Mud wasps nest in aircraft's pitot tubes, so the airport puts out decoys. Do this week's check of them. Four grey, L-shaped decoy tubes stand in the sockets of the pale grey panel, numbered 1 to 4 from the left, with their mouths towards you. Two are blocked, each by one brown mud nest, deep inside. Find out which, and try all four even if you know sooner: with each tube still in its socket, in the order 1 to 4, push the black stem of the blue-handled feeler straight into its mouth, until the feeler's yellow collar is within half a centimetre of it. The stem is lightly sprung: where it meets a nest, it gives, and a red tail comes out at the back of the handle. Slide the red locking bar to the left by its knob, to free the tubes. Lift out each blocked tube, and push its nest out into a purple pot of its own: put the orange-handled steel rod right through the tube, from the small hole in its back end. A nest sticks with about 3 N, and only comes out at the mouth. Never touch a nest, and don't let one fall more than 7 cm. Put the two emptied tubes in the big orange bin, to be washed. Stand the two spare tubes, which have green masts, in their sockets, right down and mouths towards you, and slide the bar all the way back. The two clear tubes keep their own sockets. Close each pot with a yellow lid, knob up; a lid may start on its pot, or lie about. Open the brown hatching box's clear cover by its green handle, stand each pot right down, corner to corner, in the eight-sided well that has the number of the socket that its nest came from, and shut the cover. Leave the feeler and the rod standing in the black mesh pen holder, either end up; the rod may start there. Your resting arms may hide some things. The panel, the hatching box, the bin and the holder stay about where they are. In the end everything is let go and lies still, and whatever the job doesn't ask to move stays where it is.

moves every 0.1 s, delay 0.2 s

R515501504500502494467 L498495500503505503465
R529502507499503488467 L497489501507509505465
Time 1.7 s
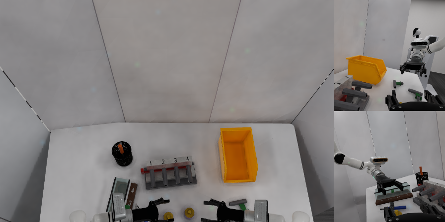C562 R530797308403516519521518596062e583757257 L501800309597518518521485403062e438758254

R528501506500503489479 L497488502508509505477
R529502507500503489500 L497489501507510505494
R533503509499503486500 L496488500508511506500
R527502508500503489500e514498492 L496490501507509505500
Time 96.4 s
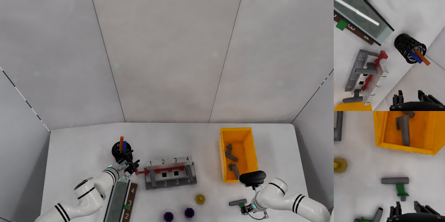C562 R580824312500600500598500520036e614713280 L466783356532572561447461575033e401710270

L509495489501517504500
L510494489501517503500
L510494489501516503500
L510496488501516503500
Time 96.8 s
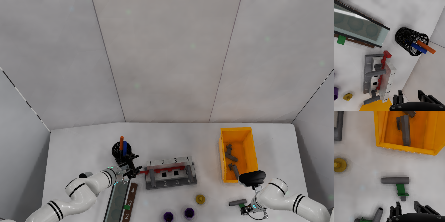C562 R580824312500600500598500520036e614713280 L470782350543573552473455585033e400702270

L511496487501517503500
L511498485500517503500
L511499484499517503500
L511499485499517504500
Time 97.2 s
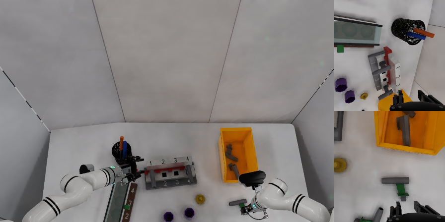C562 R580824312500600500598500520036e614713280 L474780346551575542499451587033e400701270

L512498485500518504500
L513496486501519503500e507508508
L512497486501518503500
L513497485501518504500
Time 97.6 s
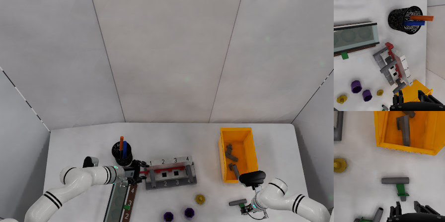C562 R580824312500600500598500520036e614713280 L477779340556578529525451584033e402704272

L513496485501519504500
L513496486501519504500
L513497486501518504500
L513496486501519504500
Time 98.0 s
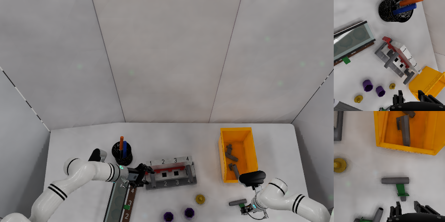C562 R580824312500600500598500520036e614713280 L481779334557581515550452572033e406705277

L512496485501519504500
L513496485501519504500
L512497485501519505500
L512497485501519505500
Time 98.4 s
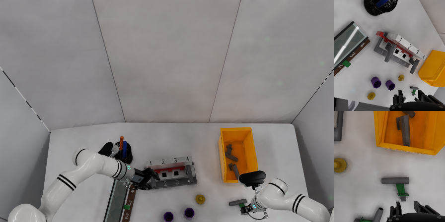C562 R580824312500600500598500520036e614713280 L486777328554584502570454554033e412704283

L511497485501519504500e520501514
L507498491500511502500e512503508
L507498492500509502500
L506498491501512503500
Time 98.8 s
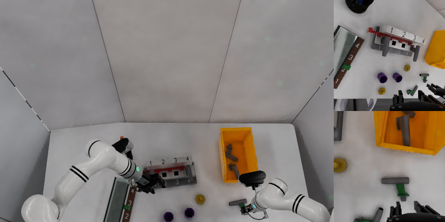C562 R580824312500600500598500520036e614713280 L490776323548587490584457534033e419703288

L508498491501512503500
L504499494500506502500
L503499495500505502500
L503499495501507502500
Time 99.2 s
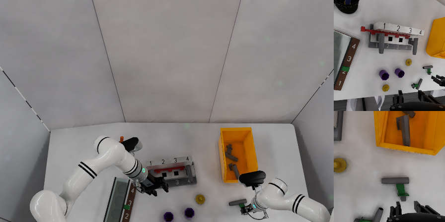C562 R580824312500600500598500520036e614713280 L492776320544589485589460521033e423702291

L505498494501508502500
L503499494500507502500
L503499494500507502500
L503499496500505502500
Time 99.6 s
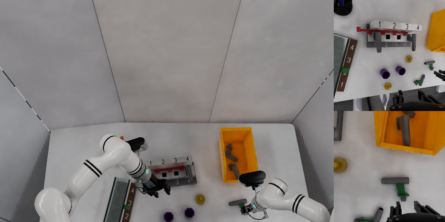C562 R580824312500600500598500520036e614713280 L493776318540590482592462513033e426702292

L502499498
hold
hold
hold
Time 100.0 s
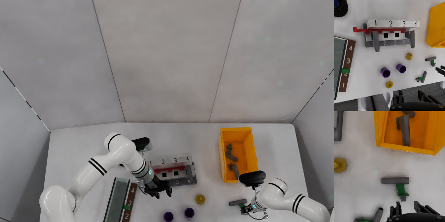C562 R580824312500600500598500520036e614713280 L494775317538591480593463508033e429701293

hold
R500511500
R499523499
R498525497
R497522498
R498515500
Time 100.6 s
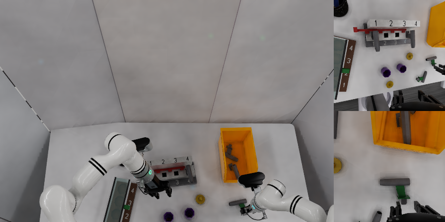C562 R580829312501600500598499520036e613717280 L494775317537591480593464508033e429701293

R498509499
R499504500500500501463
R499502499500500500463
R499501499500501500477
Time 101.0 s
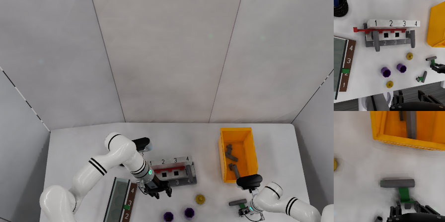C562 R580835312500600500598500520030e611720280 L494775317537591480593464508033e429701293

R499500500500500500487
R499500499500500500487
R499500499500500500487
R499491499
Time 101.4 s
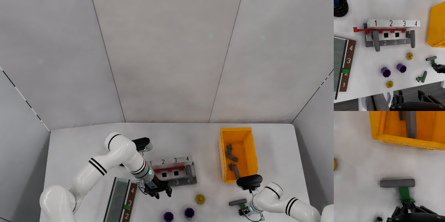C562 R580835312500600500598500519013e611720280 L494775317537591480593464508033e429701293

R500482500
R502470503
R502463503e511481497
R502476503e507490496
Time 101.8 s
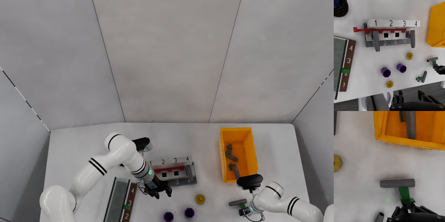C562 R579830311500600499598500519013e612718280 L494775317537591480593464508033e429701293

R503493501
R502500499
hold
hold
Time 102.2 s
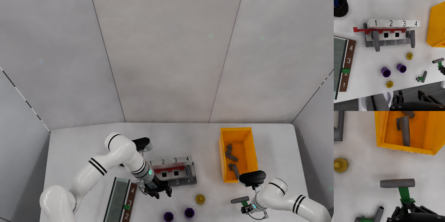C562 R580823311500600500598500519013e615714279 L494775317537591480593464508033e428701293

R486494503502496505490 L498493506502500495500
R471489505503491509490 L497486512504499490500
R474490505503493508490 L496487512503497491500
R475490506503493508490 L495496513502497491500
R470489506504491510490 L495502518503498489500
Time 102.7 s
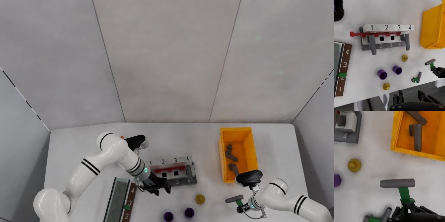C562 R573820312493600502596507527013e615713279 L493772320544588483590456506033e425702292

R474490505503493509490 L495505515502497492500
R475491504503493509490 L498511510502497491500
R470489507504492510490e501509495 L499516510503498488500
R474490505503493508490e499510496 L497517508501497491500
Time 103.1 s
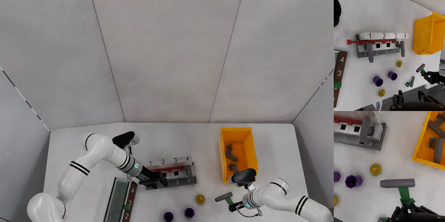C562 R562816314480598505591517539013e616714278 L492773326556582488583445506033e421706289

R474491502502493508490 L500507503500498496500
R470490503502491510490 L502500501
R474491505502494509490
R473491505503494509490
